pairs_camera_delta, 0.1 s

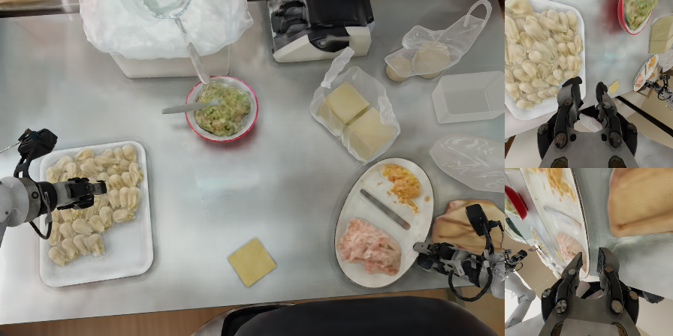R 372 183 966, -57 -15 81, 60 59 53, 27. L -310 43 859, 44 -7 90, 86 -27 -44, 25. Camera 1005, 0 -30 -95

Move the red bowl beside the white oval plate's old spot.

R: position x=+4 y=+1 z=-7 rotation rx=+0.2 ry=-0.1 rz=-0.1 grip=+1 | L: position x=+3 y=-2 z=+2 rotation rx=+0.0 ry=-0.1 rz=+0.0 grip=+1
